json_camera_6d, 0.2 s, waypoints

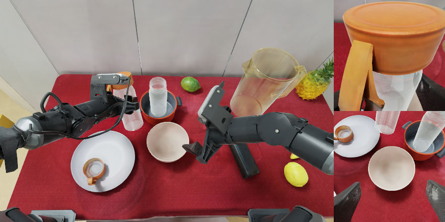R 77 61 536, -58 12 81, 50 -73 47, 90. L -131 -34 617, 35 -25 90, 94 3 -35, 63. Camera 702, 2 -53 -85
{"right": {"position": [0.077, 0.061, 0.536], "rotation": [-0.644, -0.674, -0.362, 0.498, -0.729, 0.469], "gripper": 0.090}, "left": {"position": [-0.131, -0.034, 0.617], "rotation": [-0.058, -0.967, -0.248, 0.935, 0.035, -0.352], "gripper": 0.063}}

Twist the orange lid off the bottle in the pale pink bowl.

{"right": {"position": [0.077, 0.061, 0.536], "rotation": [-0.643, -0.675, -0.361, 0.499, -0.728, 0.471], "gripper": 0.090}, "left": {"position": [-0.097, -0.034, 0.598], "rotation": [0.036, -0.915, -0.402, 0.869, 0.227, -0.439], "gripper": 0.052}}
